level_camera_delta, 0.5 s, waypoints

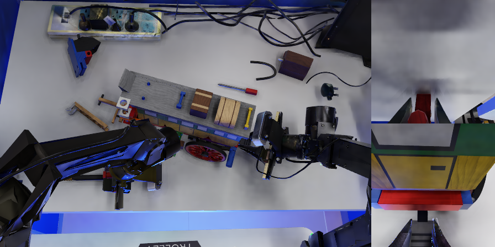R 186 814 290, -83 49 24, 28 0 96, 22. L -133 838 208, -47 88 1, 1 1 -100, 26. Camera 856, 5 92 38, 100 -6 0

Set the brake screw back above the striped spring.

R500500500500500500478 L500470500500500499474
